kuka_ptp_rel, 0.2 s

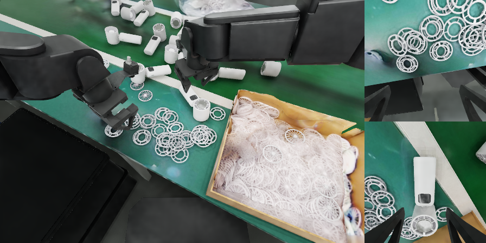R joints -79 14 99 -89 -94 -48 71, 567 -14 86, 1 1 -100, 45 -89 -1, 60. L joints 85 -50 -106 127 87 40 -72, 436 196 120, 0 0 -100, -61 -79 0, 99. Torso joints 100. Base. Camera 217 26 467, 50 0 -86, 0 -100 0

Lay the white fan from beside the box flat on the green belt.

R: PTP_REL {A1 0.00, A2 -0.49, A3 1.66, A4 0.66, A5 -1.22, A6 0.29, A7 -0.98}
R: GRIP(60.0)
L: GRIP(99.6)
